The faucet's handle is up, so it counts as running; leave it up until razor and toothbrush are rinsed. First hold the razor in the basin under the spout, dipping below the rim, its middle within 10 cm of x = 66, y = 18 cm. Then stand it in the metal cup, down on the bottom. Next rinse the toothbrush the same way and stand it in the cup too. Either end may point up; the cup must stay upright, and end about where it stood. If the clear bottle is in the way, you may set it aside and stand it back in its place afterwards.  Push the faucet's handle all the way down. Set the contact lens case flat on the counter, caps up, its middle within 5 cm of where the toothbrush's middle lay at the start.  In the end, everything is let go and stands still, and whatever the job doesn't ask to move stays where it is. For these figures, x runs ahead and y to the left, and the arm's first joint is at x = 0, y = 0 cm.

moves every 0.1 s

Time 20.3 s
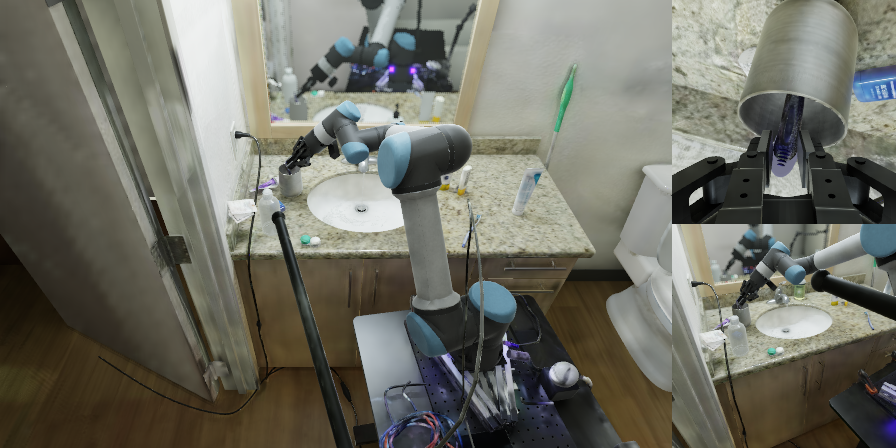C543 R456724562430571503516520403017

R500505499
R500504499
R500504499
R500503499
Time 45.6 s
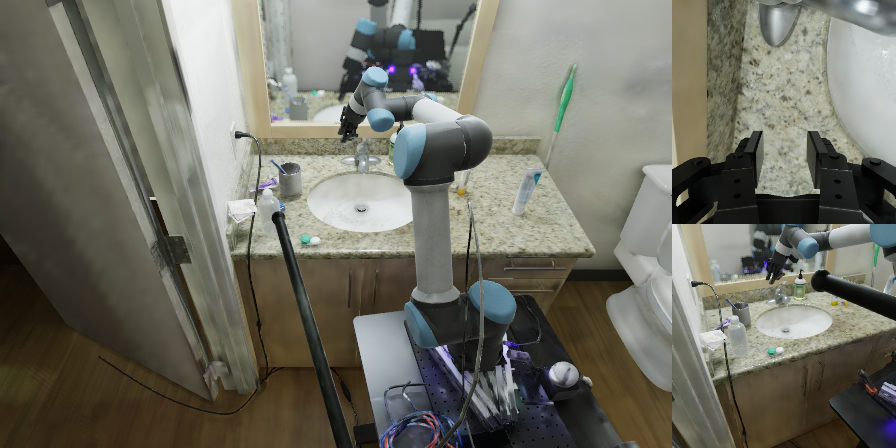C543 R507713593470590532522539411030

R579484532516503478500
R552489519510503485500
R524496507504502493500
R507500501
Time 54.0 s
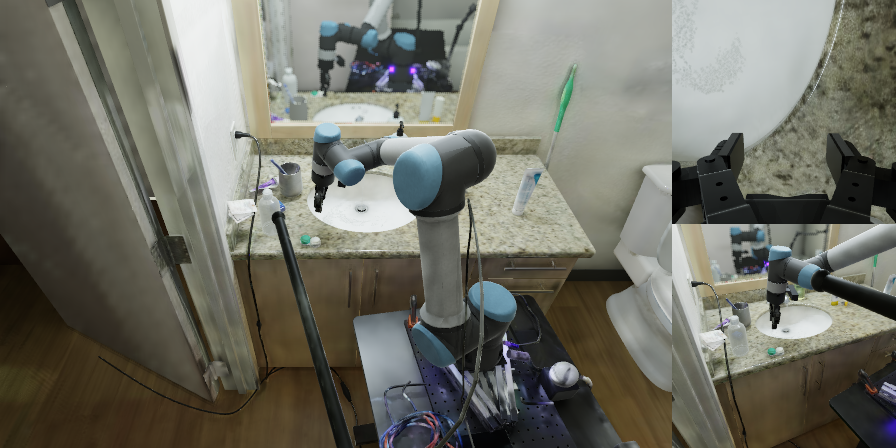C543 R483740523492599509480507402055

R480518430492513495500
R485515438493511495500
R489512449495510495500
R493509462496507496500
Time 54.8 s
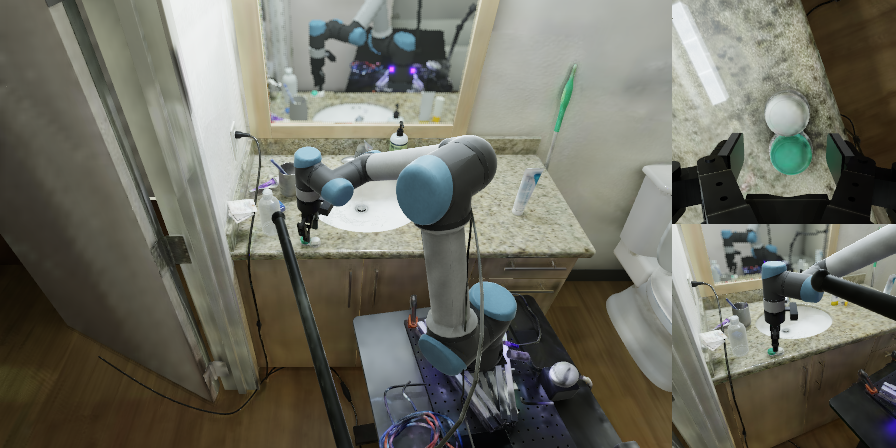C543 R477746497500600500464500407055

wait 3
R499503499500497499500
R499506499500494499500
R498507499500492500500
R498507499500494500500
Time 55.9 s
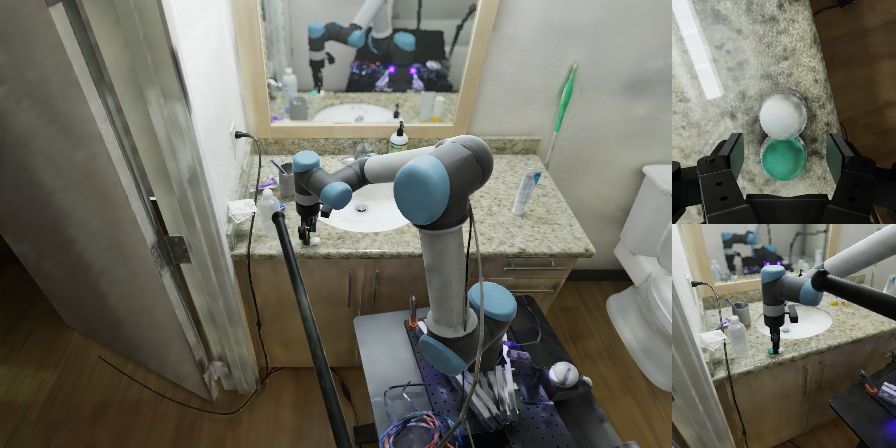C543 R476748496500600500473500404055

R500506500
R499506501
R500506500500499500500
R500506501
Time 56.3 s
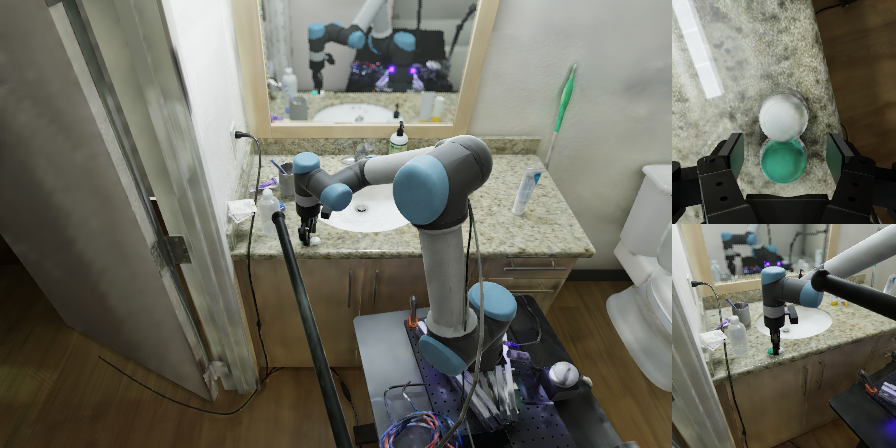C543 R476750496500600500474500404055

R500505500
R500505501
R500505501
R500506501
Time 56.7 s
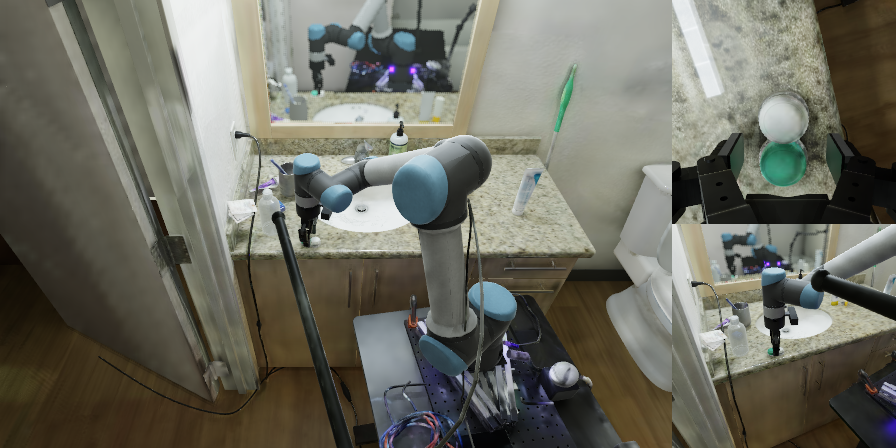C543 R476750497500600500474500403055

R500506500
R500506500
R500506500
R500506500
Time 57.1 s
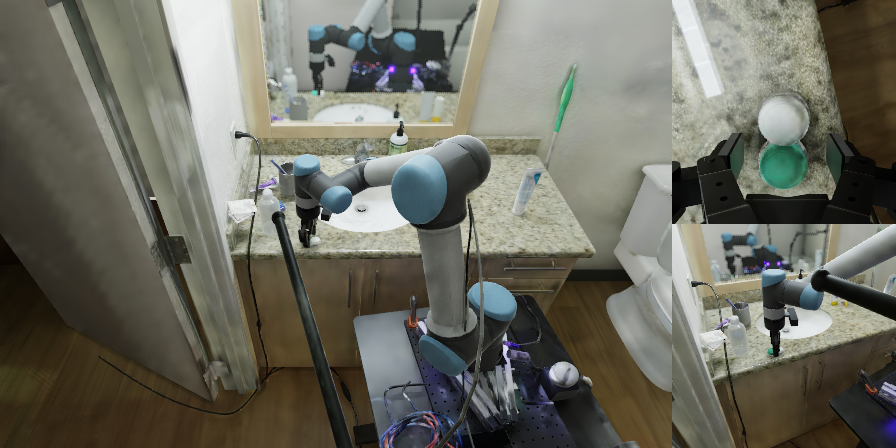C543 R476751497500600500474500403055

R500506500
R500505500
R500504500
R500503500
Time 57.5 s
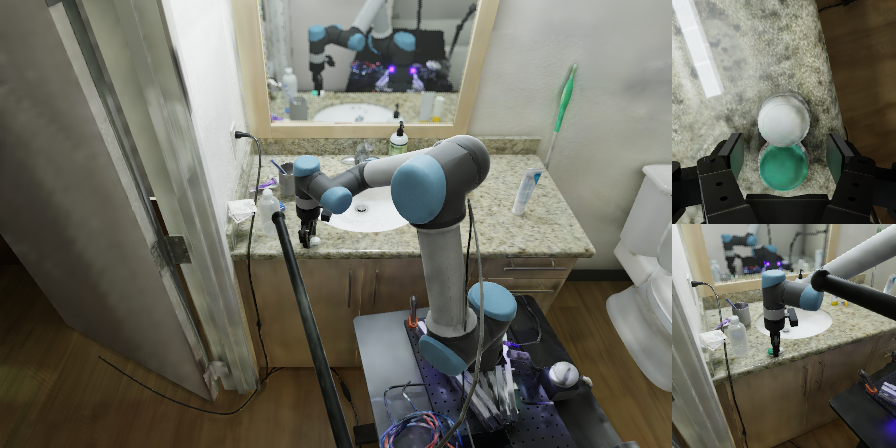C543 R476752497500600500474500403055

R500503500
R500502500
hold
hold
hold
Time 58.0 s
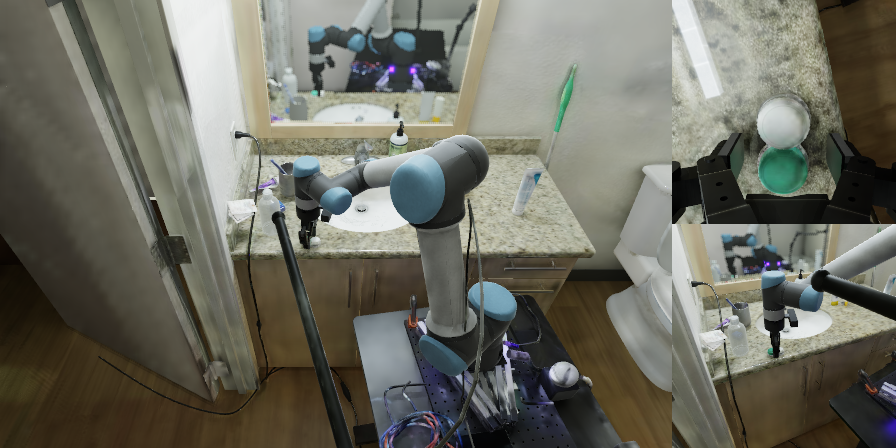C543 R476753497500600500474500403055

R500500501500500500460
R500500501500500500460
R499500501500500500460
R499500501500500500463
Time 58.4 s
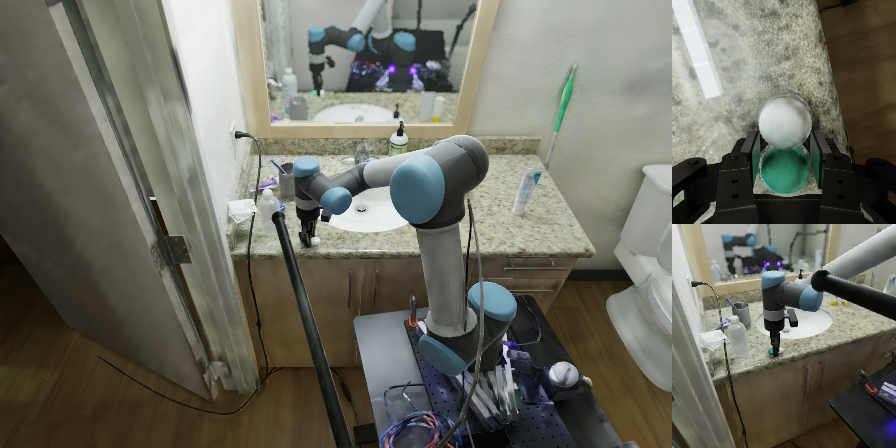C543 R476753497500600500474500403033

R499499500500500500467
R499498500500500500467
R501493500500500500467
R501488500
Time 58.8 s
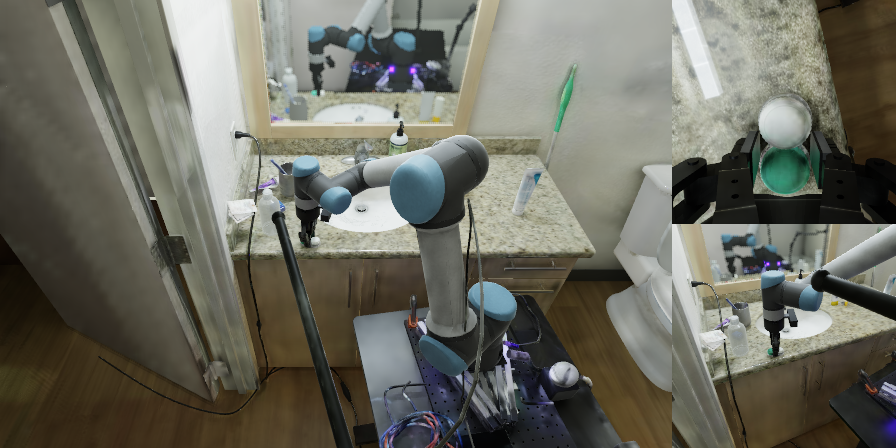C543 R476752496500600500474500403033

R501484500
R500482501
R500487501
R500491501
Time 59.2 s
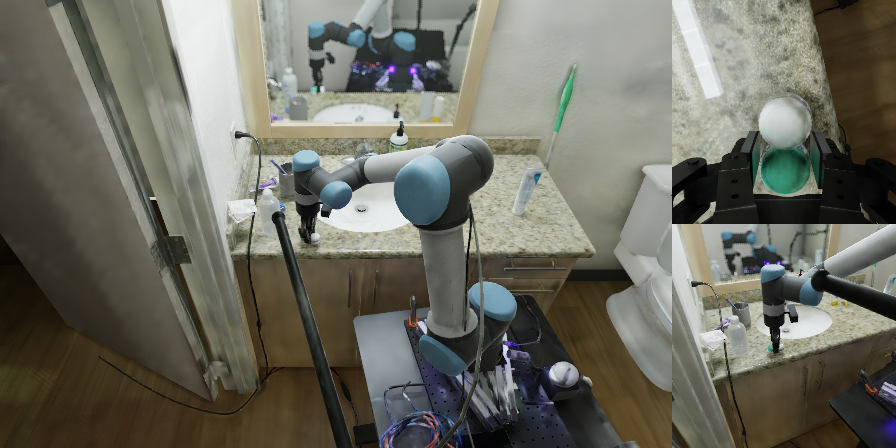C543 R476748496500600500474500403033

R500496501
R500496501
R500497501
R500497501
R500497501
R500498501
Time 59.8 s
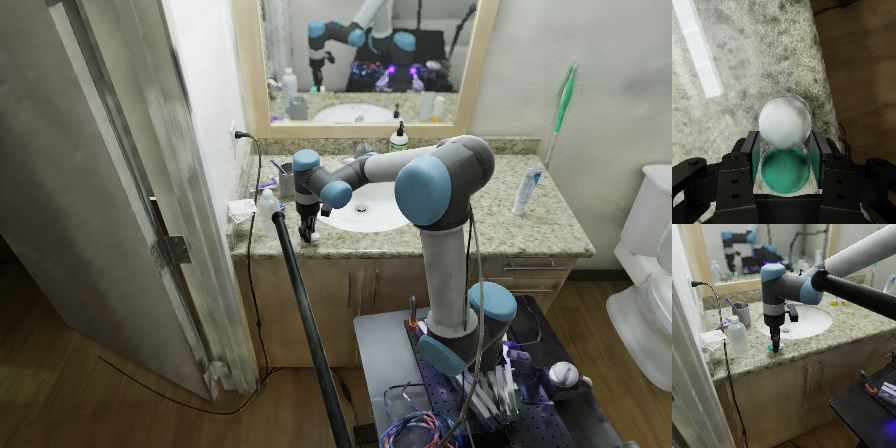C543 R476747496500600500474500403033

hold
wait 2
R504499504
R517499513500502500490
R535498527500505500490
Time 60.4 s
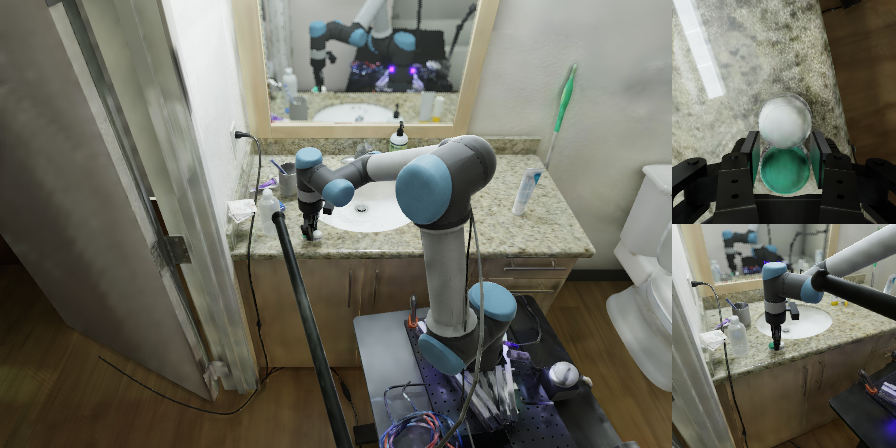C543 R480747500500600500473500404033

R556499539500508500490
R575498546500510500490
R592499548500512500490
R605499545500514500490
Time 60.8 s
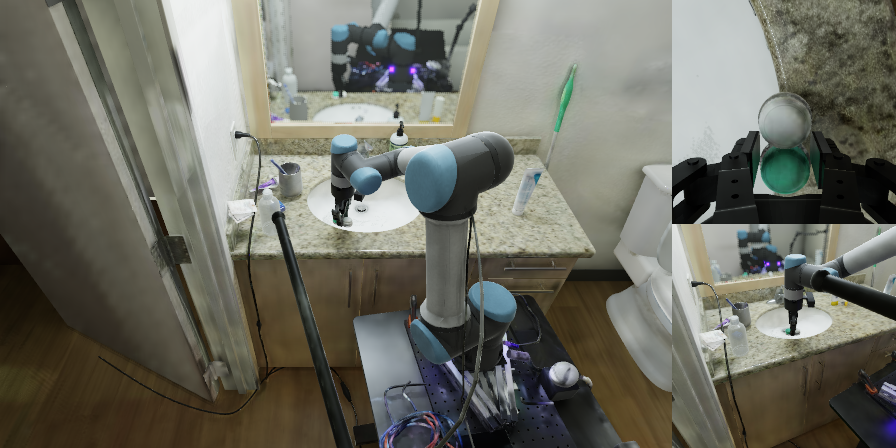C543 R508746516500600500460500408033

R615500539500515500490
R623501529499516500490
R626502518499516500490
R624503505500517500490
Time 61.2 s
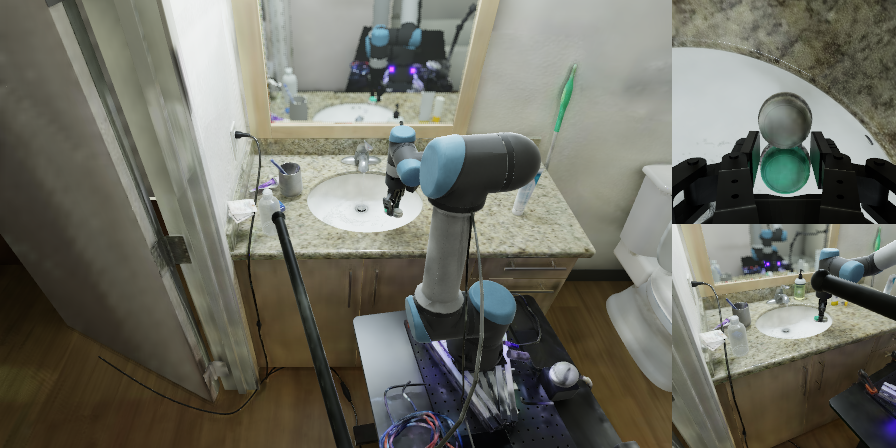C543 R552746527500600500443500418033

R618503494500516500490
R609504484500516500490
R598505477500515500490
R585506471500514500490
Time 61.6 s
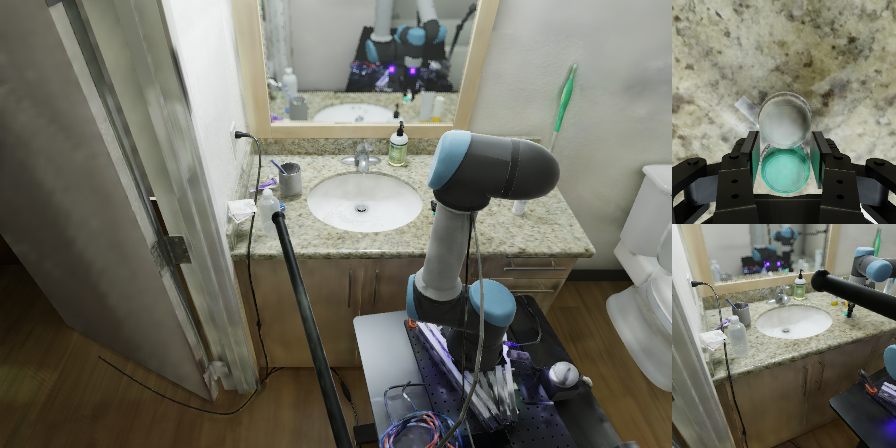C543 R591747521500600500428500431033

R571506470500512500490
R555505472500509500490
R539504478500507500490
R523503485500504500490
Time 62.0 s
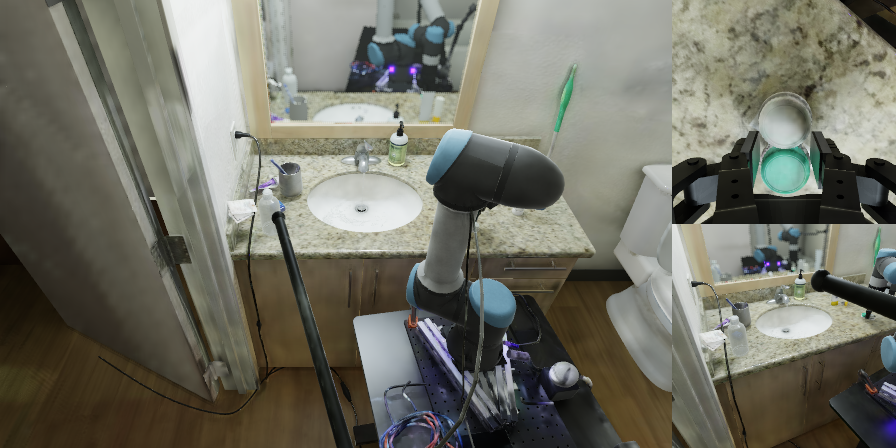C543 R610748512500600500420501440033

R509503493
R501502497
R499502499
R499502499
R499502499
R499502499
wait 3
R500502500
R500503500
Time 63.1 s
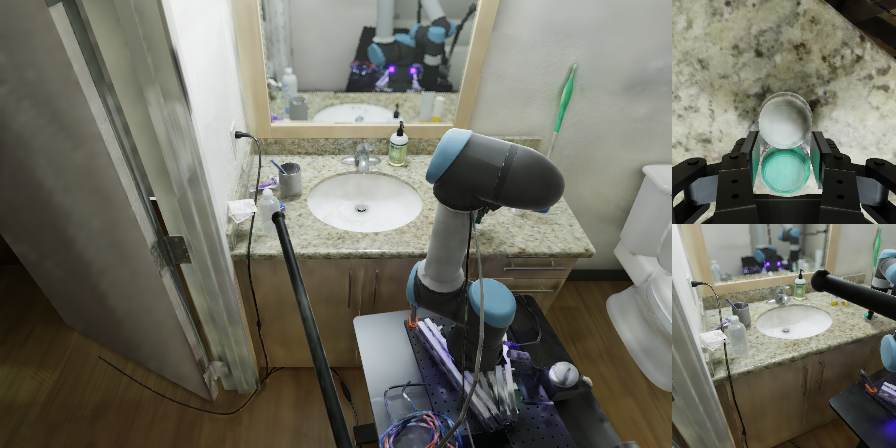C543 R612749511500600500420501440033

R500504500
R500504500
R500504500
R500503500
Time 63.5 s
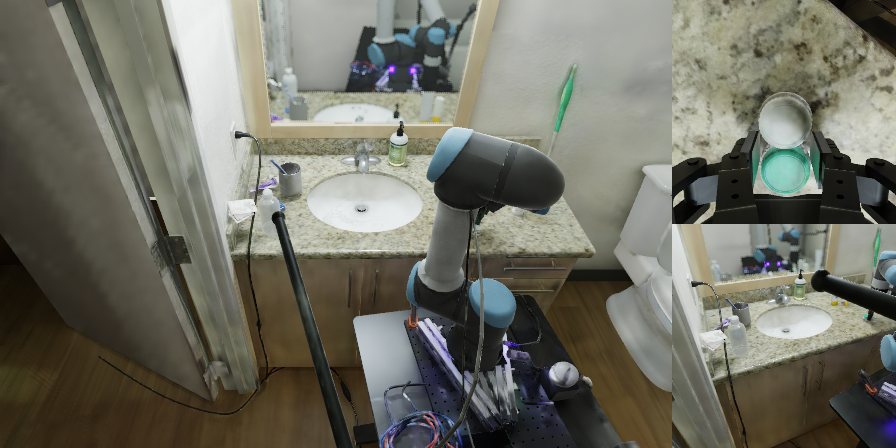C543 R612750511500600500420501440033

R500502500
R500502500
R500503499
R499503499
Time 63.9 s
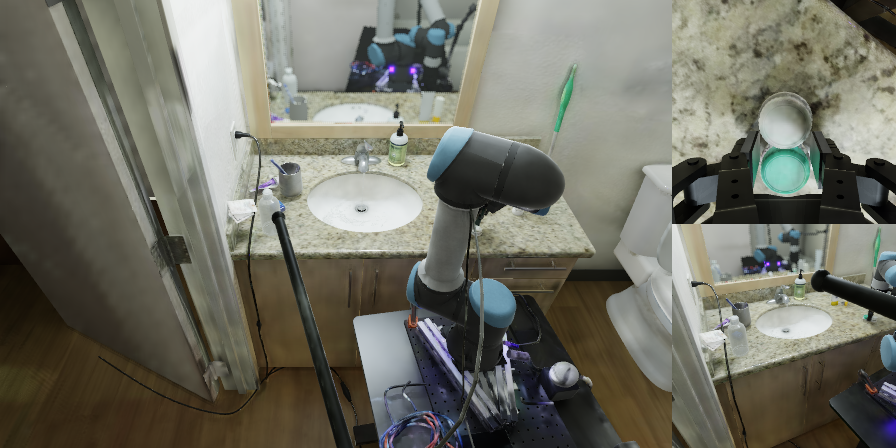C543 R612751511500600500420501440033

R500503500
R500503500
R500503500
R500503500
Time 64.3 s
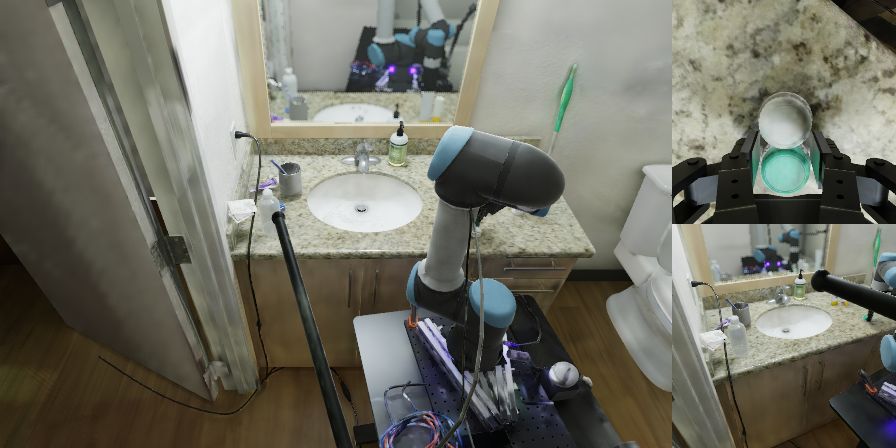C543 R612752511500600500420500440033

R500502500
hold
hold
hold
hold
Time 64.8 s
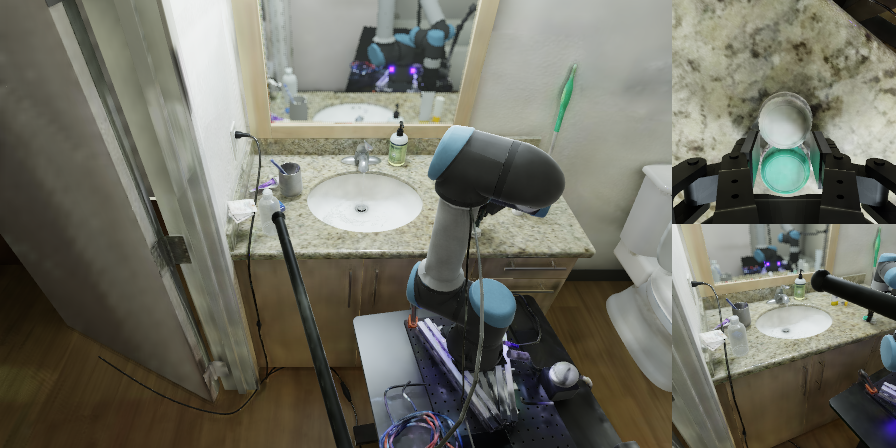C543 R612752511500600500420500440033

R500500500500500500532
R500499500500500500532
R500499500500500500532
R500499500500500500523
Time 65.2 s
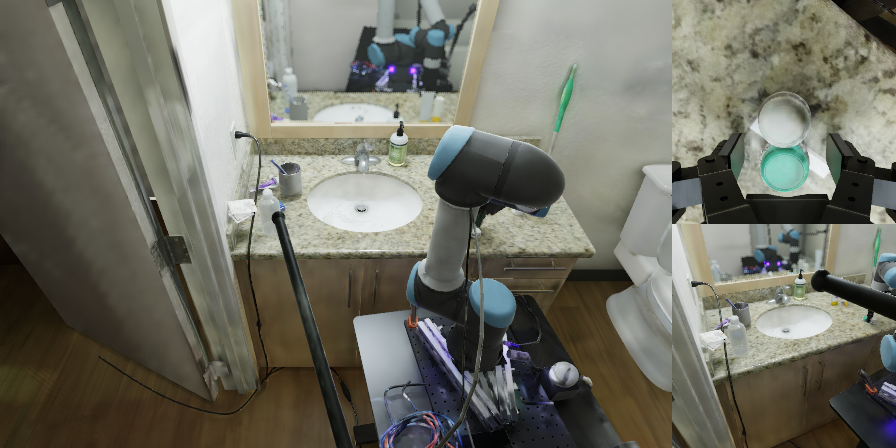C543 R612752511500600500420500440060

R501494501500500500510
R501488501
R501484501
R500483500
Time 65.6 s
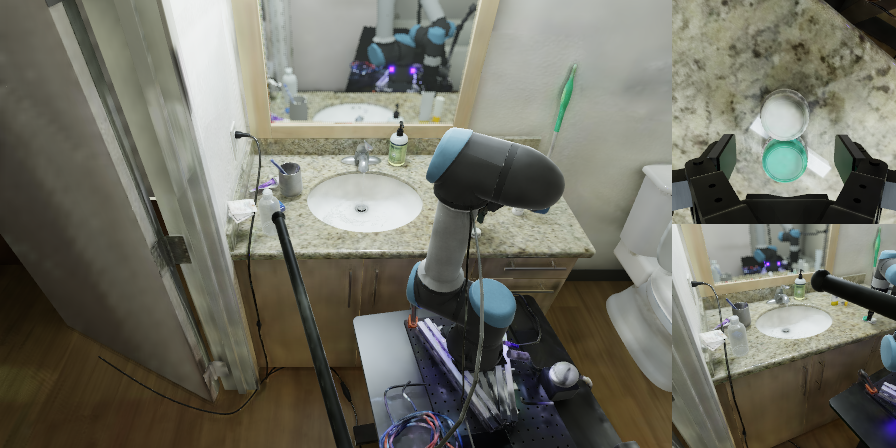C543 R612749511500600500420500440065

R500483500
R501483501
R501483501
R501483501
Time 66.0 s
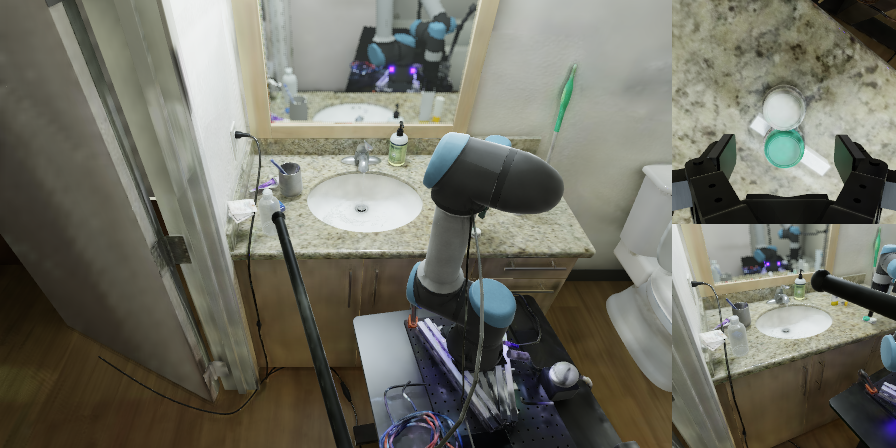C543 R612743511500600500420500440065

R501482501
R501482501
R501482501
R500482501
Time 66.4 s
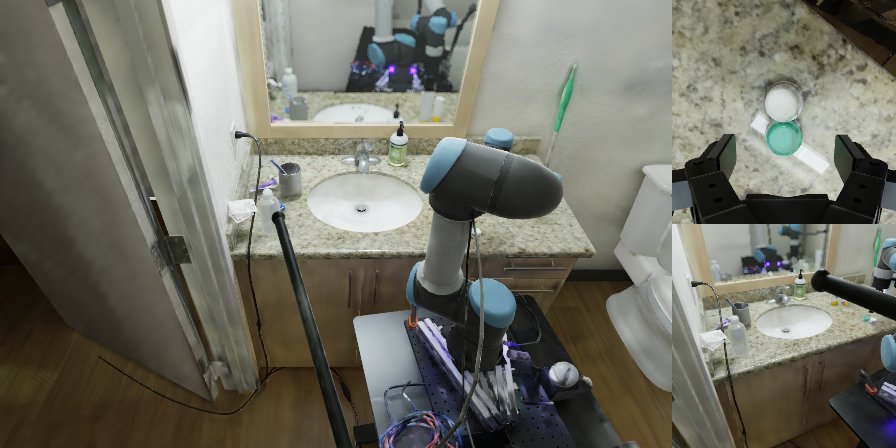C543 R612737511500600500420500440065

R501488501
R501494501
hold
hold
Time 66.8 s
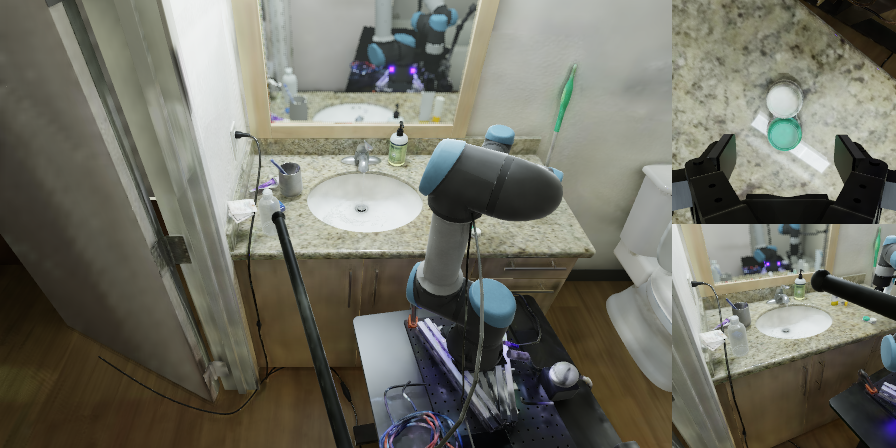C543 R612736511500600500420500440065

hold
hold
hold
hold
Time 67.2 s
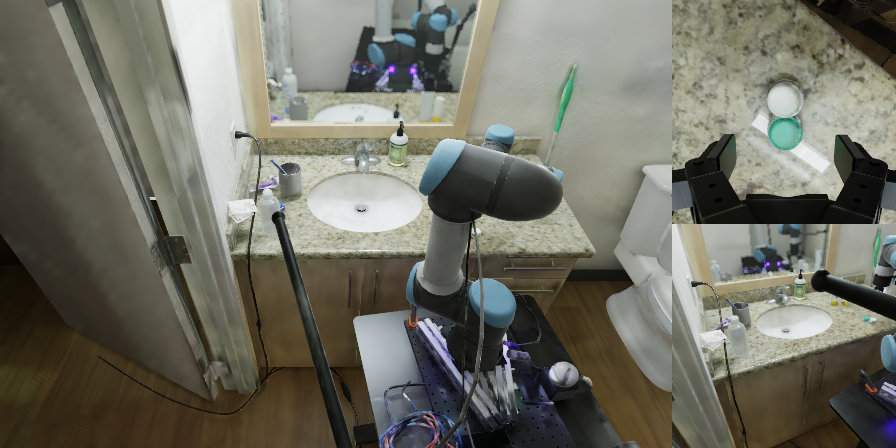C543 R612735511500600500420500440065

hold
hold
hold
hold
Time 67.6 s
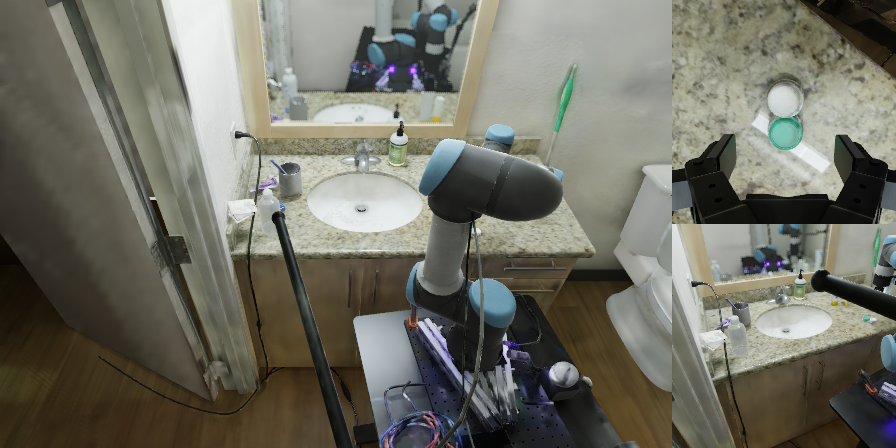C543 R612735511500600500420500440065

hold
hold
hold
hold
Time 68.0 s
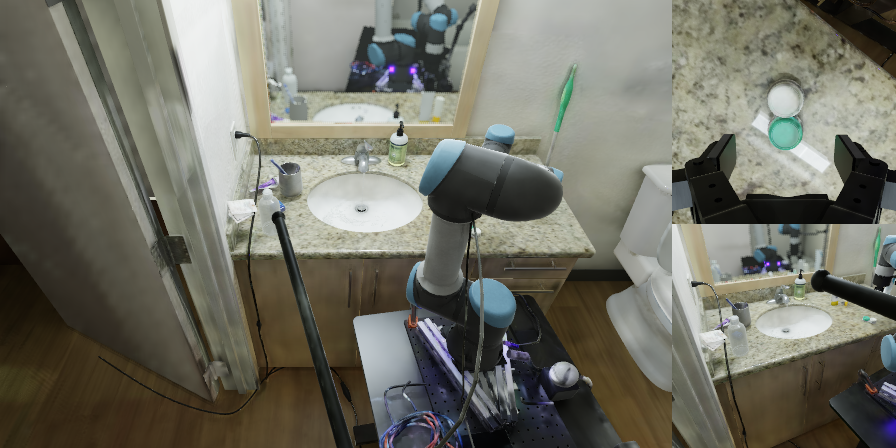C543 R612735511500600500420500440065

done
